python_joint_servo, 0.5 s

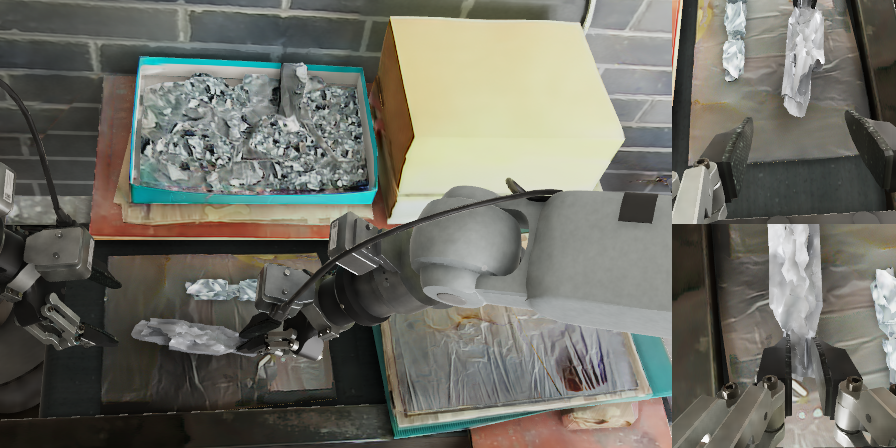R joints 15 74 -86 72 69 -20 -20, 492 145 47, 7 57 -82, 99 -15 -1, 17. L joints -7 -35 63 -62 -35 -9 66, 509 281 89, 1 -58 -82, -100 -1 0, 59. Camera 150 205 866, 50 -18 -84, -10 -98 15
right.servo_j([0.269, 1.295, -1.494, 1.259, 1.201, -0.344, -0.341])
right.gripper.move(0.017)
left.servo_j([-0.120, -0.617, 1.097, -1.074, -0.612, -0.160, 1.160])
left.gripper.move(0.059)

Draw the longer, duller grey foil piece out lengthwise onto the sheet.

right.servo_j([0.287, 1.312, -1.520, 1.156, 1.090, -0.247, -0.537])
right.gripper.move(0.000)
left.servo_j([-0.110, -0.621, 1.102, -1.093, -0.607, -0.148, 1.140])
left.gripper.move(0.060)
